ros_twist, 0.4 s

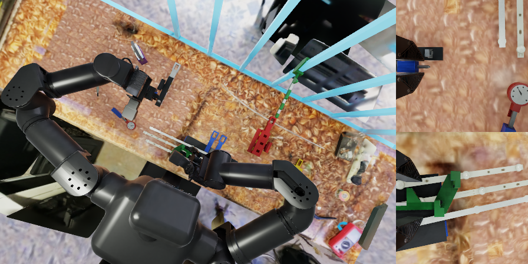R 158 7 35, 6 32 -95, 100 -7 4, 54. L 316 293 74, 1 0 -100, -8 100 0, 18. Camera 295 32 996, -1 -1 -100, 52 -86 0

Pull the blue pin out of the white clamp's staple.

right_twist: {linear: {x: 0.000, y: 0.000, z: 0.000}, angular: {x: 0.00, y: 0.00, z: 0.00}}
right_gripper: {position: 0.054}
left_twist: {linear: {x: -0.038, y: 0.032, z: -0.017}, angular: {x: 0.00, y: 0.01, z: 0.00}}
left_gripper: {position: 0.000}
